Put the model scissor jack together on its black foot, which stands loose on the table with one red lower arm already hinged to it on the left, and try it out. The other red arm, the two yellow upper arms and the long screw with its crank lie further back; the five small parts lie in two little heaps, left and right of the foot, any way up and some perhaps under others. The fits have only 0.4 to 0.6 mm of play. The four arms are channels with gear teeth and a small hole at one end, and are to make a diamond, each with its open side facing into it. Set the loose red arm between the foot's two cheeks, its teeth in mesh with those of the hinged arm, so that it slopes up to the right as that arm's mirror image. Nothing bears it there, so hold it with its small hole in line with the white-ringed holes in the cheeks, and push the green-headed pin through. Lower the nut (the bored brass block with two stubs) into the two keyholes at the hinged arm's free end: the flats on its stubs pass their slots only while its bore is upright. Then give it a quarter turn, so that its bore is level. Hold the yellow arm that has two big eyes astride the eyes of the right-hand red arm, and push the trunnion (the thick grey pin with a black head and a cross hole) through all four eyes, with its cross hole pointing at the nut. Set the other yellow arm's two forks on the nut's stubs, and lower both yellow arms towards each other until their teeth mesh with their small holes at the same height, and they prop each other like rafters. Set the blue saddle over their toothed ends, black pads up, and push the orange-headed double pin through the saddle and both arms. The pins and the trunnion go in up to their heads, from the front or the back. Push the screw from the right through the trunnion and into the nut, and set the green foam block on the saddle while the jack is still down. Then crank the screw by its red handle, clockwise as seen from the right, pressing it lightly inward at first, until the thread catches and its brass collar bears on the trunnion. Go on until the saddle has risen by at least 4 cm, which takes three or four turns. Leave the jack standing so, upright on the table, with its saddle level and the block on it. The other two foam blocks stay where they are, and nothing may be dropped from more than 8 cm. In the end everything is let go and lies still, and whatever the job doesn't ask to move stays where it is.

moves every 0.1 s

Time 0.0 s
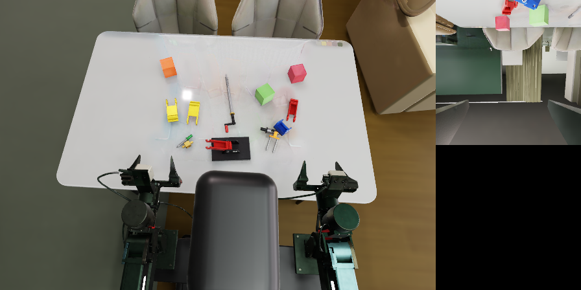C571 R582681296503514599400498503097 L454676299504508600400503503098

R501498525492503501470 L503509508492498488480
R503496551484505502470 L506519515484496477480
R505487567487507502475 L506521519481493470489
R506485571493508503490 L505518520482491468500
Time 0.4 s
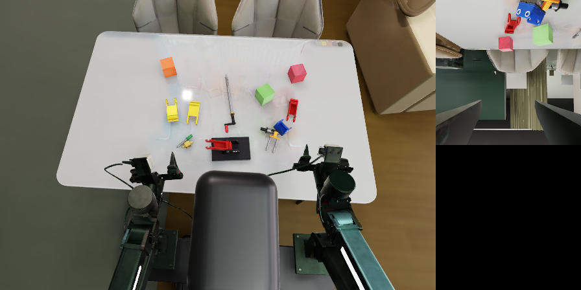C571 R582683313507536593400499508063 L457684304504530595404529495078

R505501568491507503477 L506518521481489468480
R505509567491506502480 L508519521481487469480
R505518564491505502470 L508520521481485470488
R506525561491506502480 L507521520480483472500
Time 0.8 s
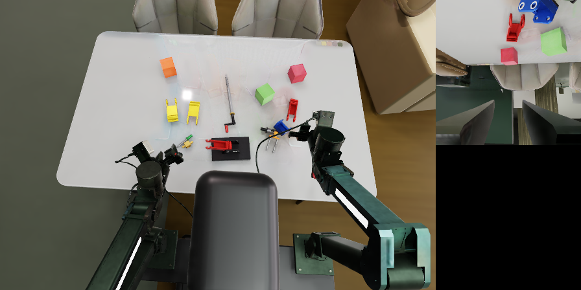C571 R583690337511550586401498514030 L460693312505553584424557469059

R505534556490506502489 L507522520479481473480
R505541551490506502500 L507525519478480475480
R505550543490505502500 L507526518478477477489
R505554538490505501500 L508526517477476478500
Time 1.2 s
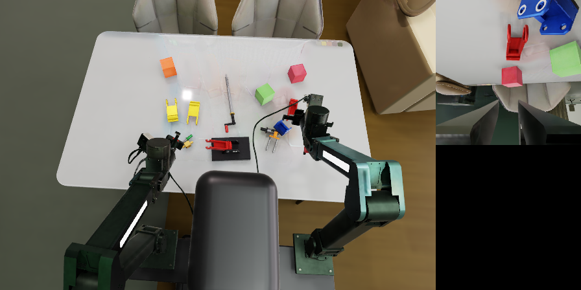C571 R584708355515562577402499520023 L463702320505574567455562436039

R505558533491505501500 L507527517477474480479
R504559530491505501500 L507528516476472482479
R504537518495504501500 L507529515476471485488
R504514508 L507529514476470487500
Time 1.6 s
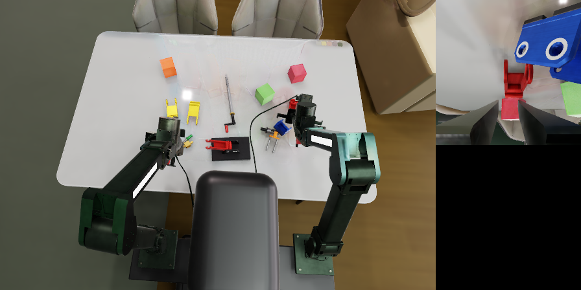C571 R584726363516570570403500523023 L466711328503589545493545411018

R504499505 L506529513476469490500
R503499505 L506529513476468493500
R503499504 L506529511476467496500
R503499504 L505530510476466498500
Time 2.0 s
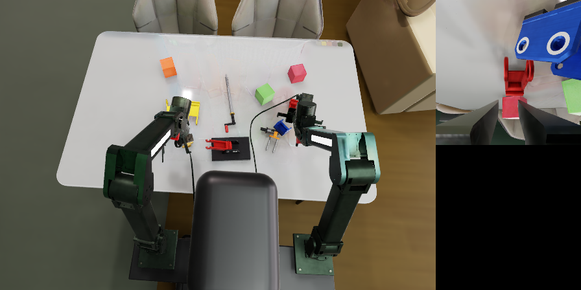C571 R585725363517569570403500524023 L470720337500598521532520408018

R503500503 L504530509475466501500
R502501502 L503530508475465503500
R501501500 L500520498482477503500
L497511489489490502500
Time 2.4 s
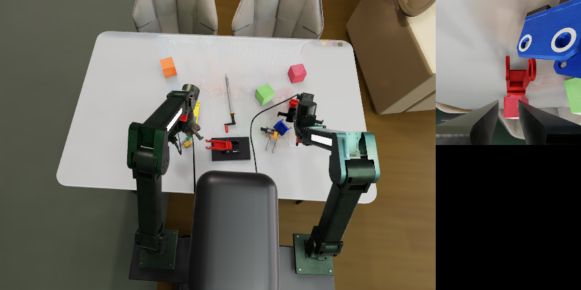C571 R585725364518569570403500525023 L471728342496600498562502421018

L497504489494497502500
L498504493496499501500
L498505493496500501500
L498505492496500501500
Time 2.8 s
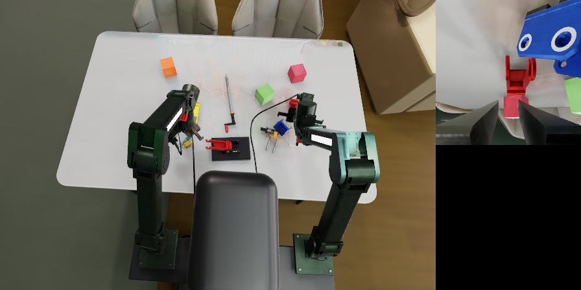C571 R585725364518569570403500525023 L471728341495600496563500422018

L498504494497500501500
L499502497
L499502498
hold
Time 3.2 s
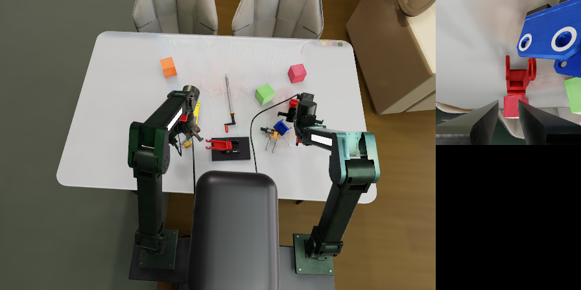C571 R585725364518569570403500525023 L471729339495600494563499422018

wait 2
R499507504 L499509500
R499513508 L498515500
R499515509 L498518502
R499511508501499500500 L498514503
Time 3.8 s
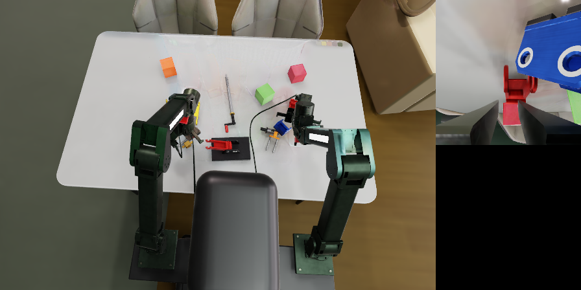C571 R585730366518569570403500525023 L471734339494600493563498422018

R499506507 L498509503
R499505505 L498508503
R499505505 L498508503
R499507505 L498508502
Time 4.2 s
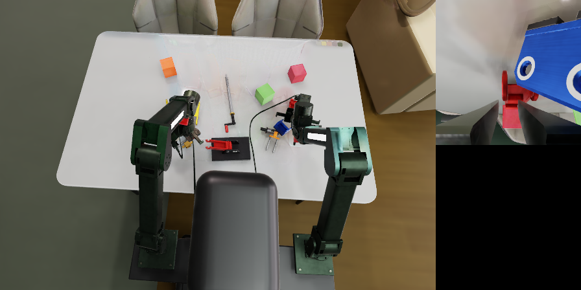C571 R585732367518569570403500525023 L471736339494600494563499422018

R499507505 L498508502
R499507504 L498508502
R499504504 L498506502
R498502502 L499503501
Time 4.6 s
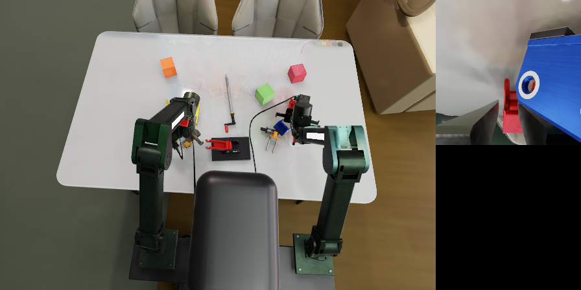C571 R585735368518569570403500525023 L470739339494600494563499423018

R498500502 L499501501
R498500502
R498500502 L499500502
R498500502 L499500502
R498500501 L499500502
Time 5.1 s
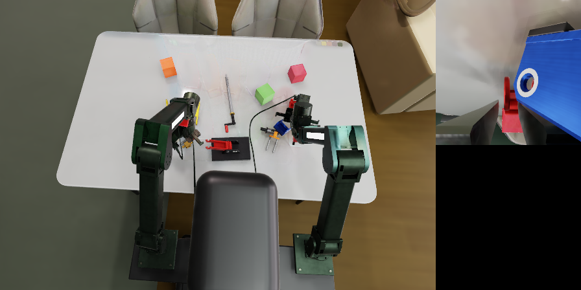C571 R585734368518569571403499525023 L470739339494600494563499422018

hold
hold
R499500500499499500477 L500500500500500500482
R499501500499499500477 L500500500500500500482
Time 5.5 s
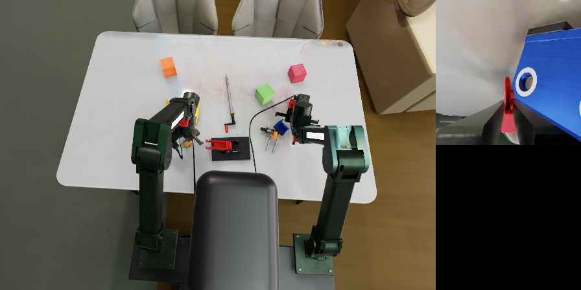C571 R585734369517569571403499524008 L470739340494600494563499422011

R500501499499500500489 L500500500500500500490
L500500500500500500491
L500500500500500500491
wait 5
R499486498500499500496 L499485498501502500491
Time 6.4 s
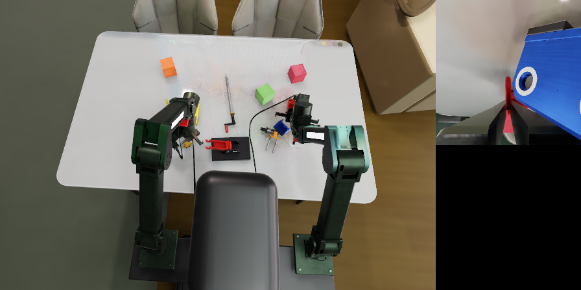C571 R585734368517569570403500524005 L470739339494600494563499422010

R498471498500498500496 L499469496501504500491
R489462494499485498496 L497468483505516499491
R479459492499473496496 L496478471508528499491
R469469485497465495496 L500490466510536498491
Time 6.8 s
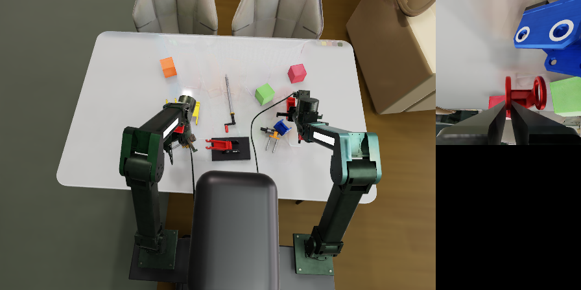C571 R581723364505572569400502505005 L468730330495600500544502410010

R464476481496463495496 L505492471513538497491
R475486488498476497496 L506494487510525497491
R488492496501488499496 L506495500506512498491
R496495501502496500496 L504497506503503499491
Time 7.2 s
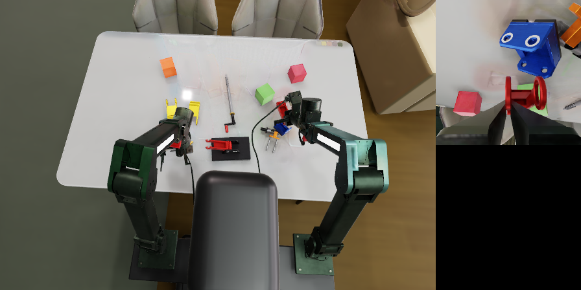C571 R574720360490576565402506479005 L469729325499600510519510402010

R498494503503498500496 L503497502
R498492505503499501496 L503497502
R499492505503499501496 L502497501
R498493505503499501496 L502498501
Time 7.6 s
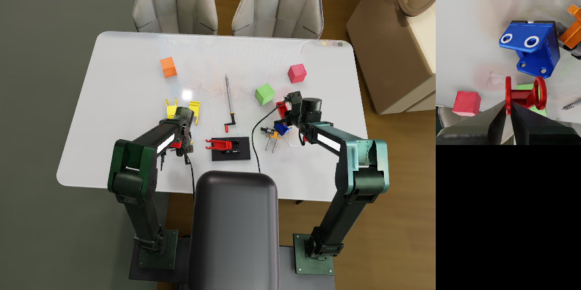C571 R573719360489575565403506478005 L470729325499599510519510402010

R499494504 L501498501
R500496503
R500498502
hold
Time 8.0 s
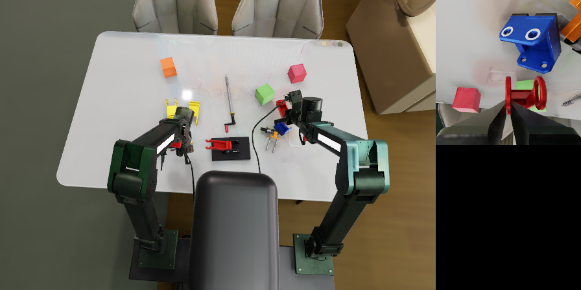C571 R573718361489574566403506478005 L470729325500599511519510402010

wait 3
R485499490498487498496 L510500486504514498491
R471499480496474496496 L520501472507527496491
R461499472494465495496 L532501467509536495491
R457502468493463495496 L537500471511538495491
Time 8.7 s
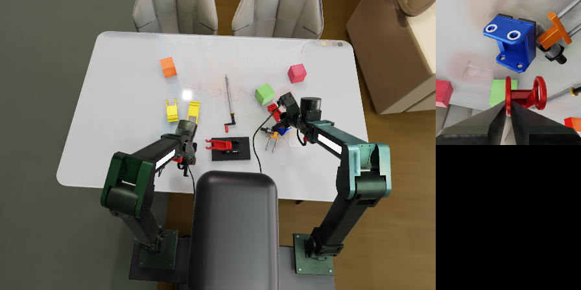C571 R564717355473577558414508450005 L477729314508598515489516402010

R458502467492463495496 L541499475513538495491
R459500469493463495496 L544499476513537495491
R460499468493463495496 L546499480514537496491
R460500466493463495496 L548499482514537496491
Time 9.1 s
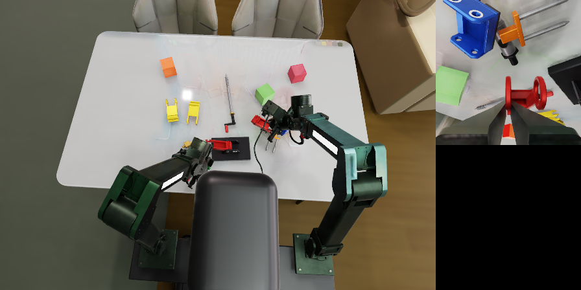C571 R549715346457582537445509417005 L494729303523595521447531421010

R460503464492463495496 L547499487515536495491
R460504463491463495496 L546499490516536495491
R461502463491463495496 L543500496517536495491
R462502462490463496496 L541501500518536495491
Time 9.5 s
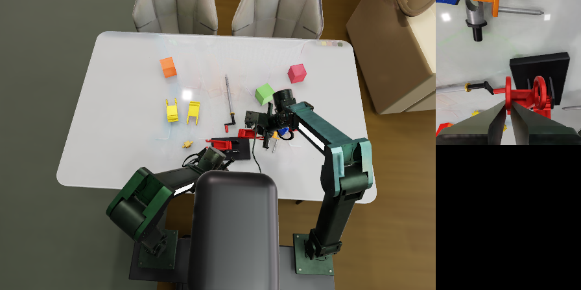C571 R536715338453587514482506402005 L508729298537590523424544452010

R477502471492476498496 L536501507518535495491
R491503480494489499496 L534500511519535495491
R501503490496497500496 L522498509514523496491
R500502493496499500496 L511497505508512497491
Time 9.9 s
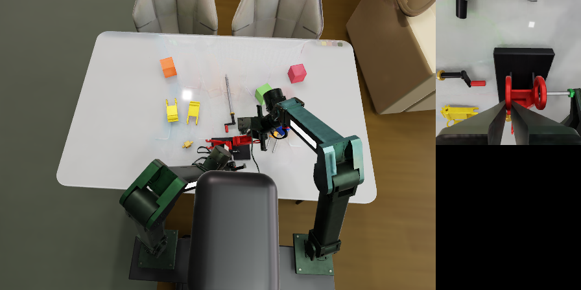C571 R530714333453588501504503400005 L519730300550583522416553493010

R500502493496500500496 L504498503503504499491
R500503492496500500496 L503499502
R500502493497500500496 L502499502
R499502495
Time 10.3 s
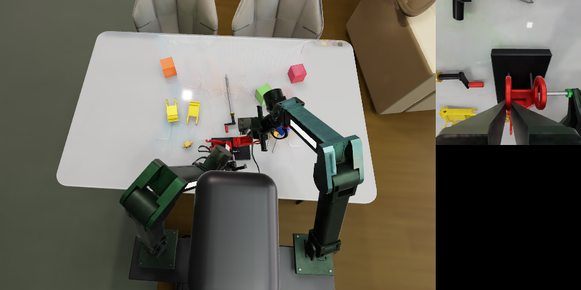C571 R530715332453588499504501400005 L519730300551583522415553495010

R499501496 L501500501
R499501498 L501500501
hold
hold
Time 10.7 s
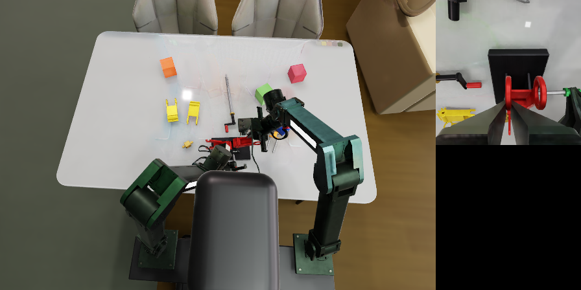C571 R530715331453588498503500400005 L520730300552583522416554496010

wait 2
R499503499
R499506499
R499508500
R499507501501499500496
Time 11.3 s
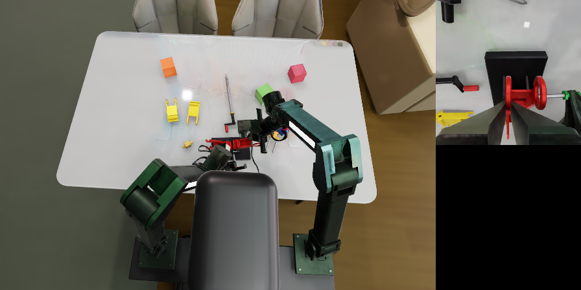C571 R530717330453588498503499400005 L520730300552583522416554496010

R499507502
R499508501
R499508501
R499507501
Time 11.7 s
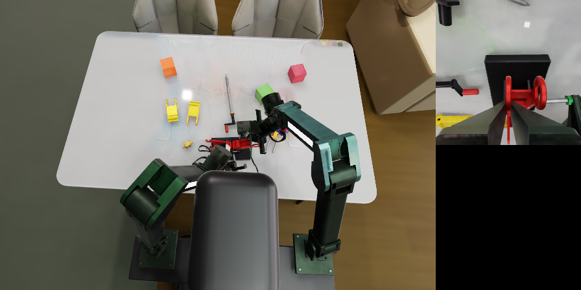C571 R530720330453588497504499400005 L520730300552583522416554496010

R500507501501501500496
R500507500
R498504500
R497502500
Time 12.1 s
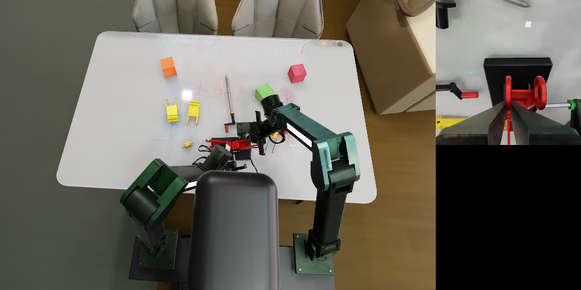C571 R529722330453588498503500400005 L520730300552583522416554496010

R495501501500499499496
R495501501
R497500501
R499499501
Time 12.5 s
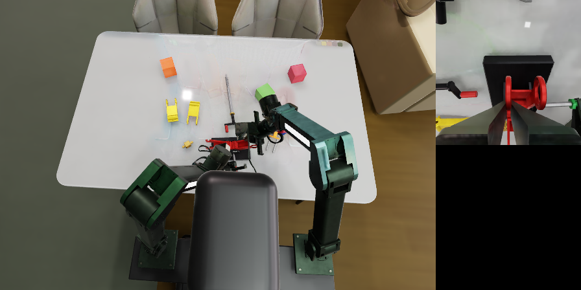C571 R528722330453588498503499400005 L520730300552583522416554496010

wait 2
L501499504499501499491
L502498507498502499491
L500499506
L499501502
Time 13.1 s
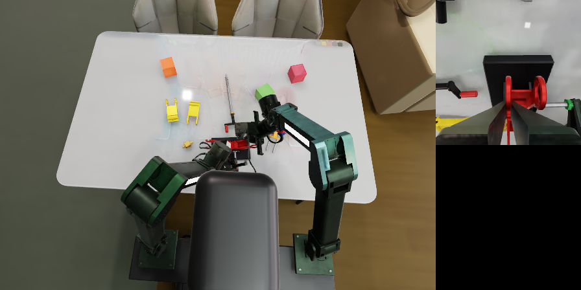C571 R528722330454589498503499400005 L520729303553582521417555496010

L498501501
L498499502
L498498502
L498498503
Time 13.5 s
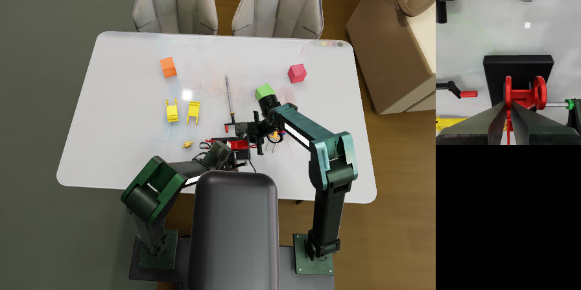C571 R528722330454589498503499400005 L520729302553583519416555496010

L500499503
L500500504
L500501504
L501502505
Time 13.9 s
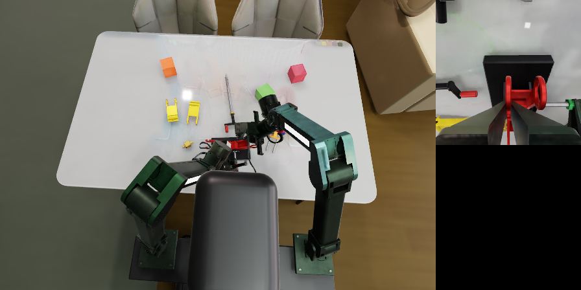C571 R528722330454589498503499400005 L520729302553583519416554496010

L500503505
L500503505
L498501506
L496499506
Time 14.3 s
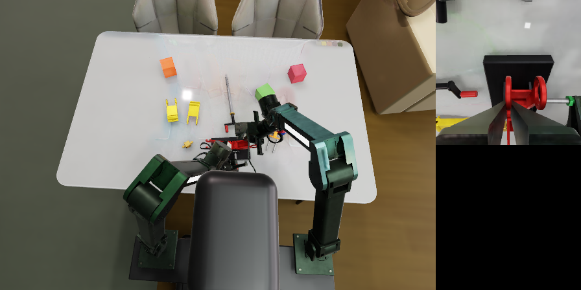C571 R528722330454589498504499400005 L521730302554583517417555496010

L496498506
L496497507
L497496509502498501491
L497496510503498501491
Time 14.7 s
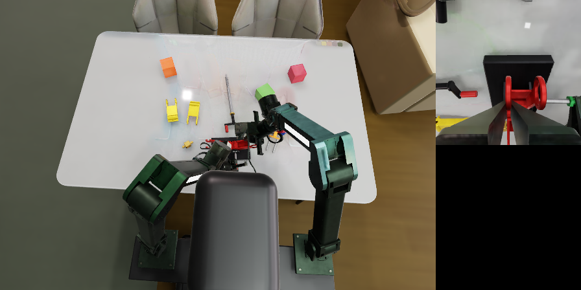C571 R528722330454589498504499400005 L521730302554582516417555496010

L497497512503498501491
L497498513503498501491
L497498513504498501491
L497498513505498500491
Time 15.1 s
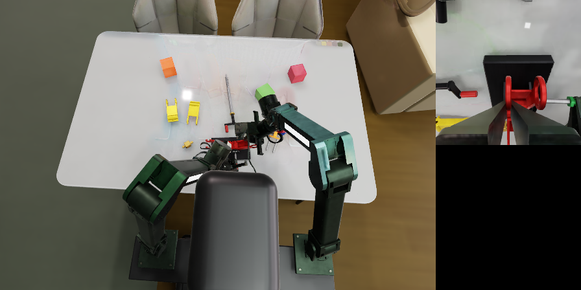C571 R528722330454589498504499400005 L521730301554583515417555496010

L497498514505498500491
L498498514505498500491
L498498514505498500491
L497498514505498500491
L497497514505498500491
L498497514505498500491
L498498513505498500491
L497498513505498500491
L498497514505498500491
L497498514504498500491
L497498513504498500491
L497498510505498500491
L498498508505498500491
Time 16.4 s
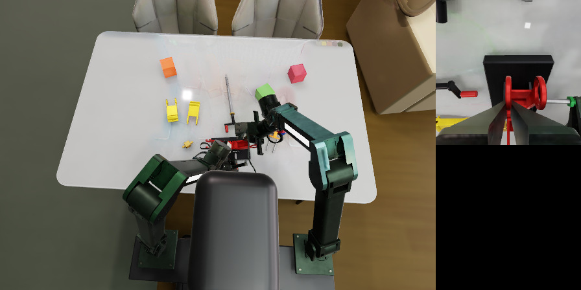C571 R528722330454589498504500400005 L521730301554582516417556496010

L498498505504498501491
L497498502503498501491
L497498503503498501491
L498498505
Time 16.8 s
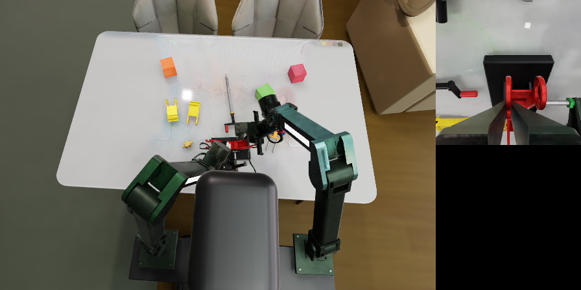C571 R528722330454589498504500400005 L520730302554582518417556497010

L498497505
L498496505
L498495505
L498494505
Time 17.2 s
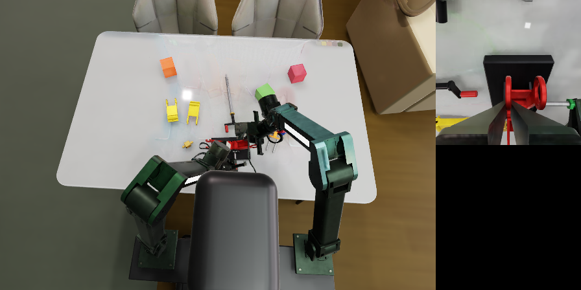C571 R528722330454589498504500400005 L520729302554582518417556496010

L500496505
L502499505
L502502505
L502504505
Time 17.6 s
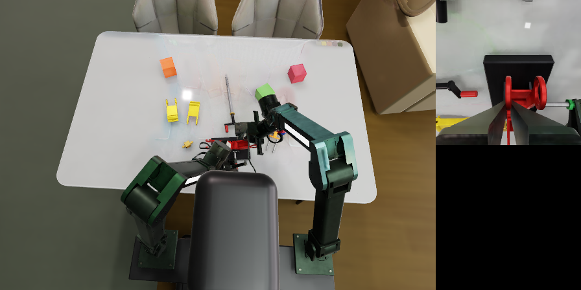C571 R528722330454589498504500400005 L520729302553583518416555496010

L501504505
L499504506
L497502506
L495500506
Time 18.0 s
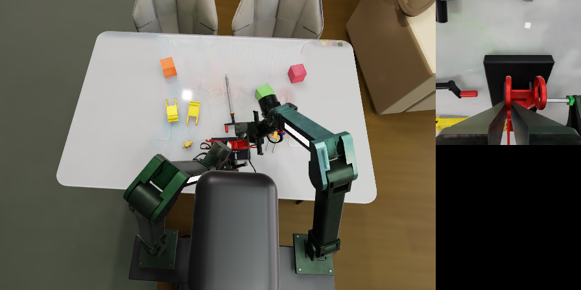C571 R528722330454589498504500400005 L521731302554582517417556497010

L495497507
L495496507
L496496509502498502491
L497496511503498502491
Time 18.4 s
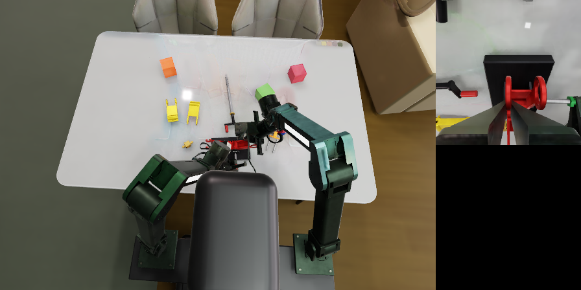C571 R528722330454589498504500400005 L521730301555582516417556496010

L498497512503498502491
L498498514504498501491
L498498514504498501491
L498497514505498500491
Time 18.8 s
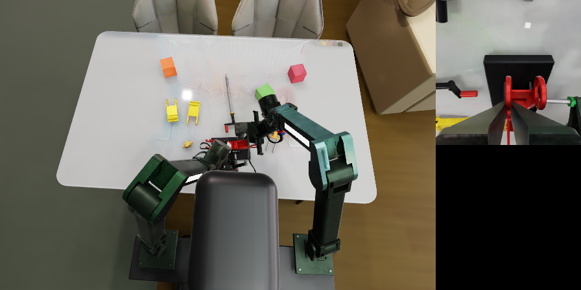C571 R528722330454589498504500400005 L520730301554583515417555496010

L498497514505498500491
L498497514505498500491
L498497514505498500491
L498497514505498500491
L498497514505498500491
L498497514505498500491
L498497514505498500491
L498497514505498500491
L498497514505498500491
L498497514505498500491
L498497514505498500491
L498497510505498500491
L498498507505498500491
L499498505505498500491
